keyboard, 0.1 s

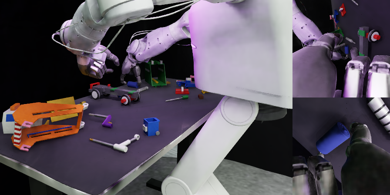R -71 306 1458, 28 87 42, 83 0 -56, 78, tips -50 -50 203, -49 -141 201, -18 -75 99, 1 -78 91, 19 -87 80. L -120 156 1003, 77 45 45, -62 67 40, 28, tips -43 78 197, -42 113 197, -17 75 101, 3 76 93, 21 82 84. Camera 338, 0 26 97, 100 0 0

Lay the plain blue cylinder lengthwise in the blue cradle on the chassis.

R> x41 L> z3
